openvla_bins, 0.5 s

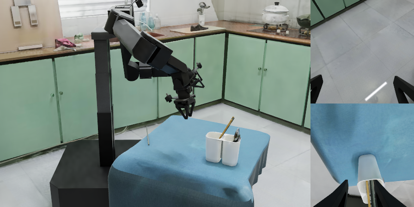R 155 58 1741, 20 95 24, 56 -31 77, 35. L 304 -135 2400, 82 49 29, 2 48 -88, 99. Base. Camera 856, 0 -94 -34

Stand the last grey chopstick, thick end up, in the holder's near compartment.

91 141 161 149 148 164 94 128 128 128 128 128 128 252 128 128 128
